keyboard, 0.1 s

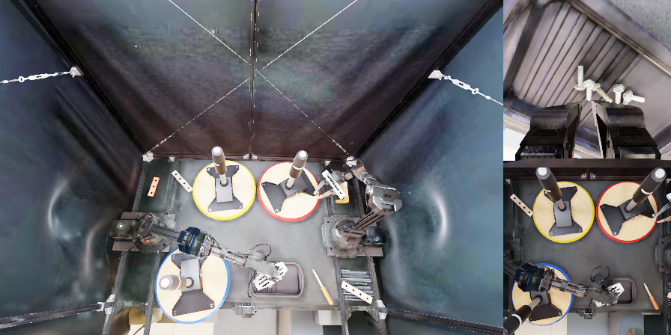R 343 1099 383, -83 36 -43, 43 -8 -90, 19. L 119 1213 1, 11 98 -16, 85 -1 53, 8. Camera 1240, 2 90 43, 100 -2 0

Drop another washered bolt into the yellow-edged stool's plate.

R> x1 L> f1 x1
